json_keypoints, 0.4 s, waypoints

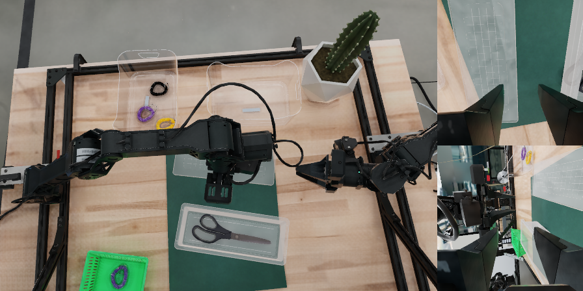R -34 -186 169, 21 95 -21, -5 -21 -98, 38. L -4 -4 132, -1 -5 -100, -98 19 0, 34. Camera -197 16 966, 29 -2 -96, -9 -100 -1
{"right": {"points": [-59.2, -300.9, 194.5, -32.7, -180.4, 197.0, -35.5, -192.3, 140.8]}, "left": {"points": [-2.6, 2.1, 252.0, -30.6, 1.3, 132.2, 22.0, -8.8, 132.0]}}

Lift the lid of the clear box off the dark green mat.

{"right": {"points": [-59.2, -301.0, 194.2, -32.6, -180.4, 197.1, -35.5, -192.5, 140.2]}, "left": {"points": [-3.0, -0.1, 134.9, -27.6, 0.1, 15.2, 18.2, -8.7, 14.8]}}
